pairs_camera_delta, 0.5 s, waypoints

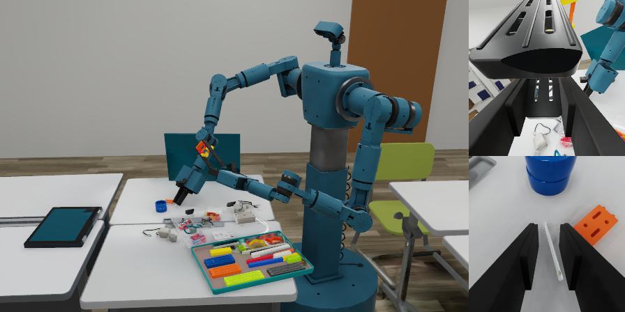R -248 198 1958, -50 86 -11, -63 -27 73, 19. L -74 59 1654, -78 -27 57, 55 14 82, 24. Camera 876, 0 -94 -34

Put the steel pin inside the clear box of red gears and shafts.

R: rotation rx=+0.0 ry=+0.2 rz=-0.1 grip=-8 | L: grip=-24
